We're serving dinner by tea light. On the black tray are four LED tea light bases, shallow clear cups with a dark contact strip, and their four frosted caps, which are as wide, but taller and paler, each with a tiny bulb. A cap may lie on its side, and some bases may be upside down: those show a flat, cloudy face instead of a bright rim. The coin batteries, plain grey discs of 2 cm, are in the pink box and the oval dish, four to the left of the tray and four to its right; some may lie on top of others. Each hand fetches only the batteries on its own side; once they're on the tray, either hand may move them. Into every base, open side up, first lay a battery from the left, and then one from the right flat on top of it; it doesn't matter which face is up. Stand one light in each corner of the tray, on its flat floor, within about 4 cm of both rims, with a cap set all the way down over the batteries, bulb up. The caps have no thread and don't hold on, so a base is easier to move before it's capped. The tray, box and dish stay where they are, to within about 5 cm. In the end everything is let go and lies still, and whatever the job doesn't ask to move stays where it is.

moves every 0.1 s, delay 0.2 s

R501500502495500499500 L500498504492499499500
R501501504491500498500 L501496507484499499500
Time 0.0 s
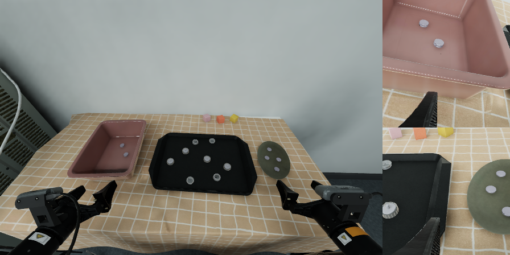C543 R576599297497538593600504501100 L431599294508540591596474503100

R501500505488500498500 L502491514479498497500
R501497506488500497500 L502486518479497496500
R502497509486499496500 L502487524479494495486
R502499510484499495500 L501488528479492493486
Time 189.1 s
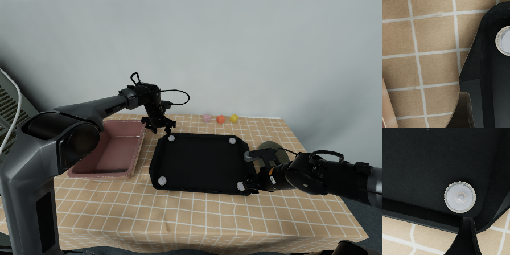C543 R557617304497595532598496521060 L464611359504598518598500480062

R523484490498501501500 L474474486507502499500
R515488493 L482479492506501499500
R513490494500502502500 L485481494506501499500
R512491495500503502500 L487483495506500498500
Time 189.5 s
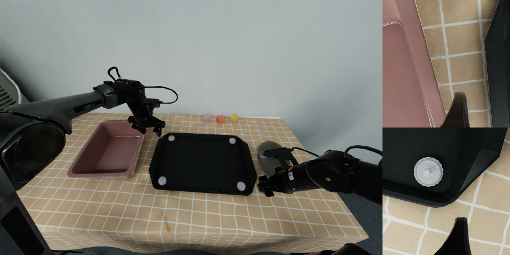C543 R564614300498596527598496521064 L455605352504598520598500479064

R510492495500503502500 L488484496506500498500
R509493495500503502500 L489485497506500499500
R509493496500503501500 L490487498506500499500
R508494496501503501500 L491488499505500499500
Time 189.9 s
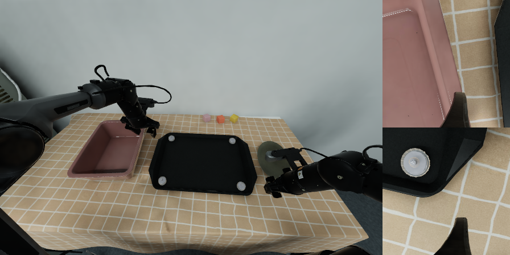C543 R568612299497596526598498518064 L451603349505598521598500479064

R506495497501503501500 L494489501505500499500
R503497499 L497493503504500499500
R501500500 L498496504504500499500
R501501501 L499499504504500499500
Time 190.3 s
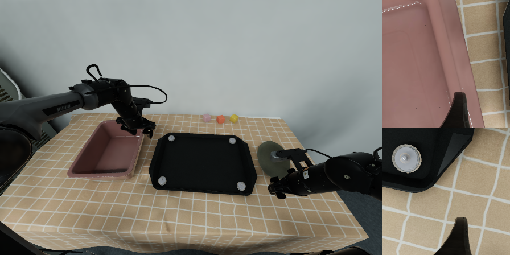C543 R570612298498597526599498517064 L449602347505598522598500479064

R501501502 L499499505504500499500
R500499503 L499497505504500499500
R500498503 L499495506504500499500
R500497503 L499495505504500499500
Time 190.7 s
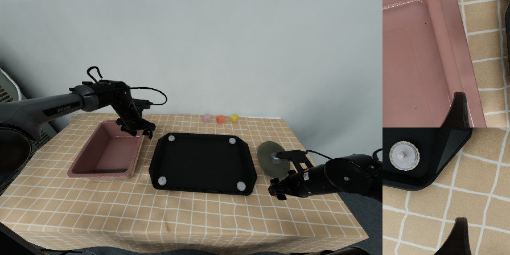C543 R570613297498597526599498517064 L449604347505598522598500479064

R500497502 L499495505504500499500
R500497502 L500495505504500499500
R500498502 L500494504503500499500
R500498502 L500495503
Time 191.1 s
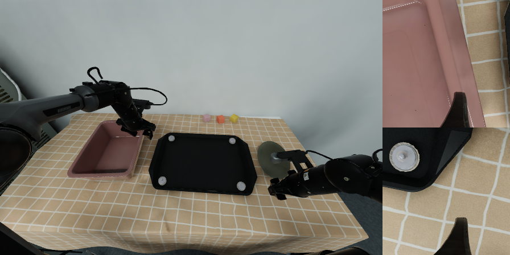C543 R570613298497596526599498516064 L449604348505597523598500478064

R500498501 L500496502
L500497501
L500497501
hold
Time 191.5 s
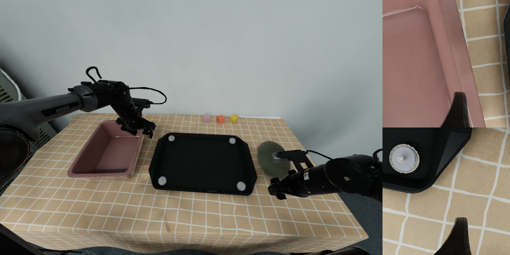C543 R570613298497596527599499516064 L449603348506597524598500478064

hold
hold
hold
hold
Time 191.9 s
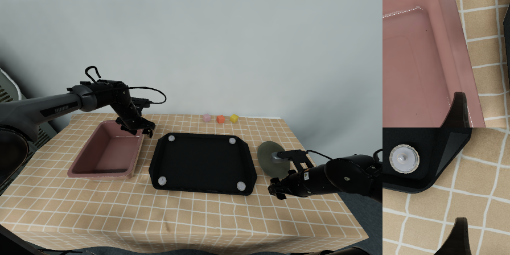C543 R570613298497596527599499516064 L449603348506597524598500478064

hold
hold
hold
hold
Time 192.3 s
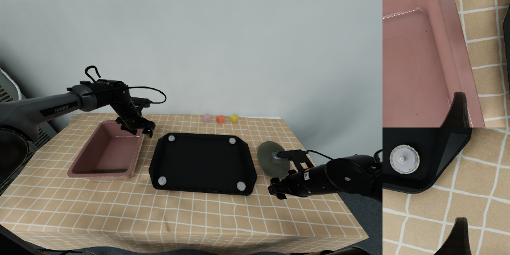C543 R570613298497596527599499516064 L449602349506597525598500478064

hold
hold
hold
hold
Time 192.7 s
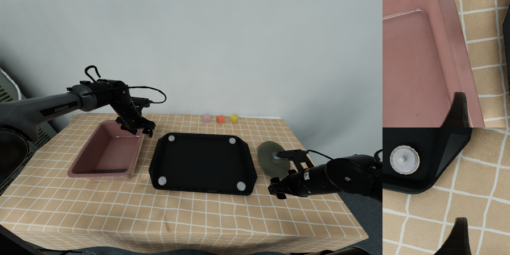C543 R570613298497596527599499516064 L449602349506597525598500478064

hold
hold
hold
hold
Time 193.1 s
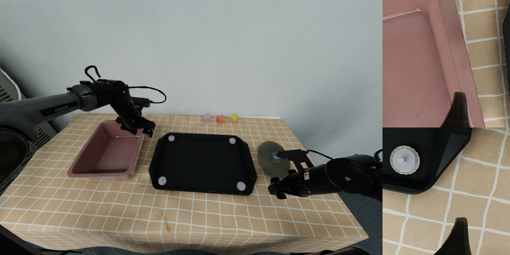C543 R570613298497596527599499516064 L449602349506597525598500478064

done
